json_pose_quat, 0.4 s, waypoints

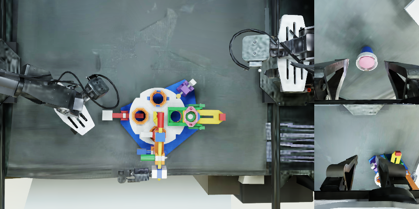R -6 -293 240, 0 9 -100, -100 1 0, 37. L -132 211 56, -17 20 -97, -77 -64 0, 59. Camera -122 0 852, 3 -6 -100, 0 -100 6
{"right": {"position": [-0.006, -0.293, 0.240], "rotation": [0.031, -0.701, 0.712, 0.032], "gripper": 0.037}, "left": {"position": [-0.132, 0.211, 0.056], "rotation": [0.055, -0.898, 0.420, 0.119], "gripper": 0.059}}

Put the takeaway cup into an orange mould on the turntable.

{"left": {"position": [-0.133, 0.214, 0.041], "rotation": [0.059, -0.897, 0.421, 0.120]}}
